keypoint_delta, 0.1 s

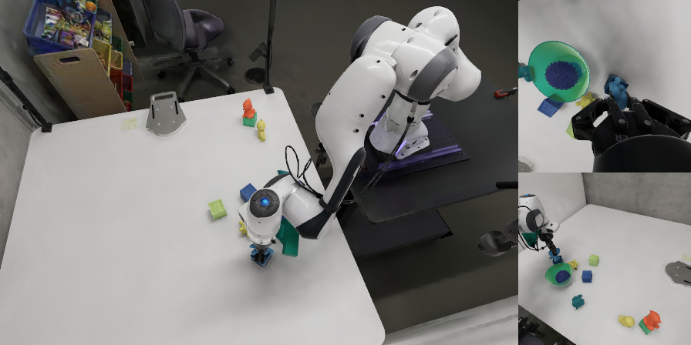R 15 927 298, 0 100 2, -16 2 -99, 29. Camera 1040, 0 84 54, 100 0 0

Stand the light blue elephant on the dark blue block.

R500500500507499535495501465
